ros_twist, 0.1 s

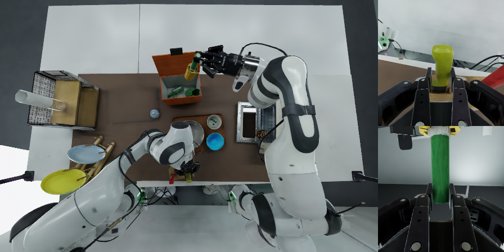R 749 -50 435, 29 96 -6, -95 29 8, 24. L 221 -14 196, -77 -8 -63, -17 98 8, 30. Camera 435 -17 874, 9 0 -100, 0 -100 0

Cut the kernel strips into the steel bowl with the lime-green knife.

right_twist: {linear: {x: 0.000, y: 0.000, z: 0.000}, angular: {x: 0.00, y: 0.00, z: 0.00}}
right_gripper: {position: 0.000}
left_twist: {linear: {x: 0.007, y: 0.000, z: 0.028}, angular: {x: 0.00, y: 0.00, z: 0.00}}
left_gripper: {position: 0.000}
